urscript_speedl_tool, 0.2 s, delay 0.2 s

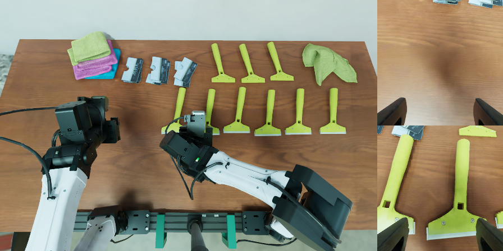R 38 689 242, 11 62 78, 99 -9 -7, 59. L -242 620 232, 0 78 63, 100 0 1, 56. Camera 794, 1 94 34, 100 -1 0

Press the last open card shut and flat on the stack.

speedl(in_tool([-0.110, 0.077, -0.104, 0.67, -0.26, -0.73]), a=5) # right
rq_move(97) # right
speedl(in_tool([0.000, 0.000, 0.000, 0.00, 0.00, 0.00]), a=5) # left
rq_move(103) # left
